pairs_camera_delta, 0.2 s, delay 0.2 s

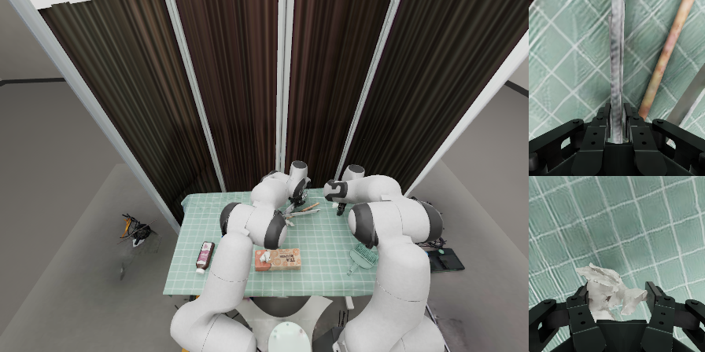R 428 189 1193, 3 68 73, -36 69 -63, 55. L 177 169 1245, 2 69 73, 71 50 -50, 13. Camera 1086, -3 -68 -73

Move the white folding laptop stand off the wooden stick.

R: position x=+27 y=-4 z=-56 rotation rx=-0.1 ry=-0.2 rz=+0.0 grip=-1 | L: position x=-76 y=-13 z=-40 rotation rx=+0.4 ry=+1.7 rz=+1.1 grip=-13
